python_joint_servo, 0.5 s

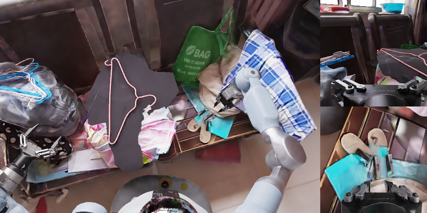R joints 1 56 -37 51 -10 26 -82, 532 -250 69, -18 23 -96, 80 61 0, 32. L joints 92 -69 -102 -116 -27 30 75, 302 458 383, 89 -36 -29, -37 -93 0, 104. Camera 132 20 1319, 30 2 -95, 7 -100 0
right.servo_j([0.012, 0.981, -0.653, 0.895, -0.171, 0.452, -1.424])
right.gripper.move(0.032)
left.servo_j([1.603, -1.212, -1.773, -2.022, -0.469, 0.531, 1.306])
left.gripper.move(0.104)

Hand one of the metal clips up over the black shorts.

right.servo_j([0.051, 0.987, -0.792, 0.868, -0.115, 0.462, -1.347])
right.gripper.move(0.031)
